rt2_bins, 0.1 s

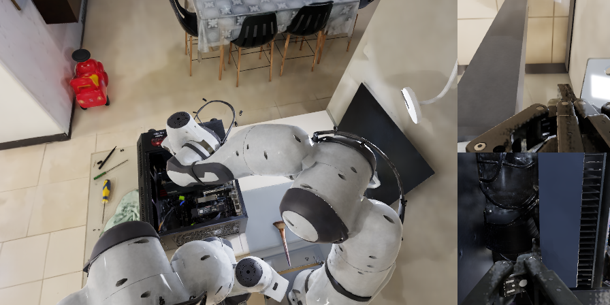R 488 38 142, 0 0 -100, -100 0 0, 52. L 73 -164 3, 0 -28 -96, 100 0 -1, 0. Camera 4 0 1041, 52 -12 -85, -22 -98 0

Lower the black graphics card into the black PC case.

0 128 128 126 128 128 128 220 128 128 128 128 128 128 255
